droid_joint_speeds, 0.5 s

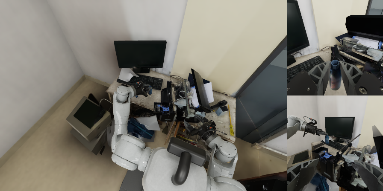R joints -103 -82 94 -140 -1 41 56, 364 -30 245, 58 78 -21, 80 -60 0, 79. L joints 78 -67 -116 -101 4 39 -66, 521 316 216, 81 -48 -34, -51 -86 0, 17. Camera -104 84 1028, 53 24 -81, 42 -91 0

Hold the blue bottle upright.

[0.08, -0.04, -0.16, 0.01, -0.07, 0.07, -0.07, 0.00, -0.04, 0.08, 0.01, -0.01, -0.04, 0.05, -0.10, 1.00]
